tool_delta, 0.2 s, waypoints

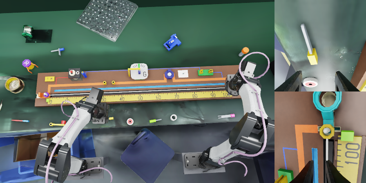R 487 995 314, 19 95 27, 3 27 -96, 14. L -161 1024 159, 27 96 2, 4 -3 100, 37. Camera 1084, 0 96 27, 100 0 0

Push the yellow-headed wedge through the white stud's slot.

R500500500500500500499 L498493507504497499499
